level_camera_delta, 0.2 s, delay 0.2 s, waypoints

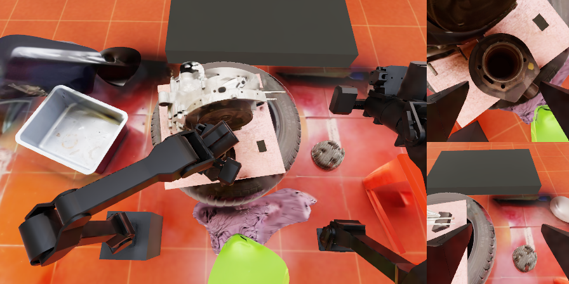R 368 515 334, 2 65 76, 100 2 -4, 86. L -6 646 204, 20 92 32, 88 -2 -48, 86. Camera 1007, 1 93 36, 100 -1 0

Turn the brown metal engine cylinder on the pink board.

R500500500500500500501 L511502523500500499500
